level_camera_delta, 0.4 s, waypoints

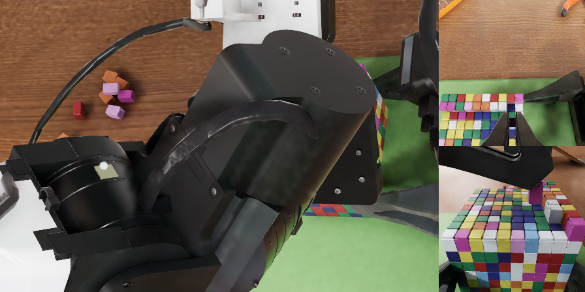R -151 670 336, -98 14 17, 17 0 99, 81. L -164 598 345, 14 65 75, 98 0 -18, 6. Camera 698, -33 83 44, 93 37 0

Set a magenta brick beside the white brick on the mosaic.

R500500500500500500498 L501509506497500500497
